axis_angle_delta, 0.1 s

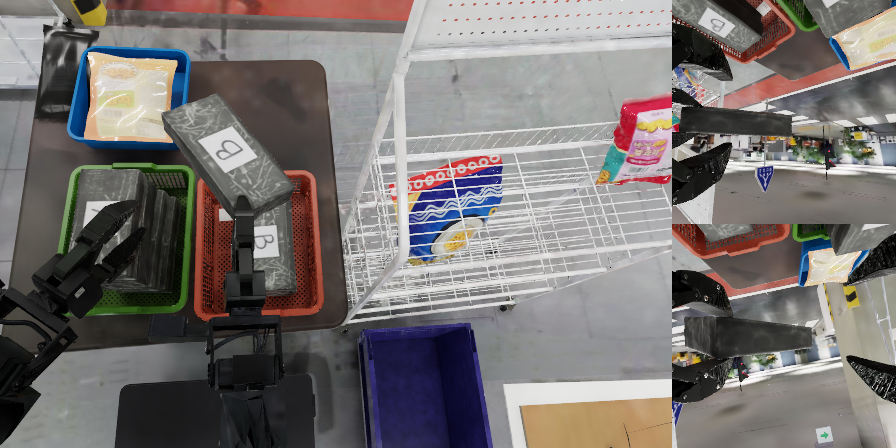R 428 -138 206, 100 5 -8, 9 -18 98, 50. L 413 9 219, 80 -53 -27, 20 -19 96, 78. Camera 171 -218 867, 32 -10 -94, -5 -99 9

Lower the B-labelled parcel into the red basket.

right position: 0.7 1.1 -0.2; rotation: -0.13 -0.71 0.69 0.8; gripper: 0.8
left position: -0.1 -0.5 0.2; rotation: -0.54 -0.02 0.84 0.6; gripper: 7.9
